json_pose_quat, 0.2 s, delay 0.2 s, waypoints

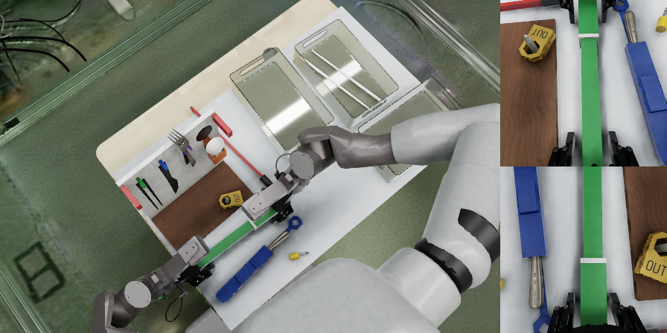R 280 -171 18, 1 41 -91, 100 -5 -1, 44. L 290 30 19, -3 -65 -76, -100 5 1, 43. Camera 109 34 1206, 23 -20 -95, -64 -77 0
{"right": {"position": [0.280, -0.171, 0.018], "rotation": [0.147, -0.708, -0.675, -0.149], "gripper": 0.044}, "left": {"position": [0.290, 0.030, 0.019], "rotation": [0.251, 0.649, -0.678, 0.236], "gripper": 0.043}}

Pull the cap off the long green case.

{"right": {"rotation": [0.143, -0.707, -0.677, -0.148], "gripper": 0.000}, "left": {"position": [0.289, 0.029, 0.019], "rotation": [0.251, 0.649, -0.678, 0.237], "gripper": 0.000}}
